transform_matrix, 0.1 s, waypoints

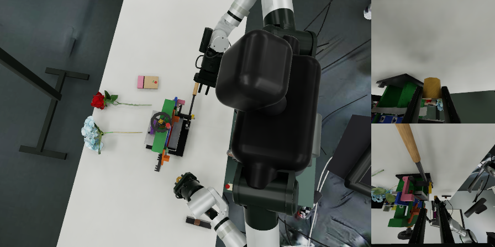R 202 -170 189, 8 68 -72, -100 9 -3, 21. L 217 245 80, 44 -22 -87, 44 90 0, 35. Camera 198 234 1250, 5 -22 -97, -98 -22 0
right matrix: -0.049 -0.996 0.081 0.202 -0.723 0.091 0.685 -0.170 -0.689 -0.025 -0.724 0.189; gripper: 0.021
left matrix: -0.780 0.442 0.443 0.217 0.382 0.897 -0.222 0.245 -0.496 -0.004 -0.868 0.080; gripper: 0.035

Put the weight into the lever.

right matrix: -0.050 -0.996 0.073 0.201 -0.724 0.086 0.684 -0.170 -0.688 -0.019 -0.725 0.189
left matrix: -0.775 0.441 0.452 0.218 0.381 0.897 -0.222 0.246 -0.503 0.000 -0.864 0.084; gripper: 0.000
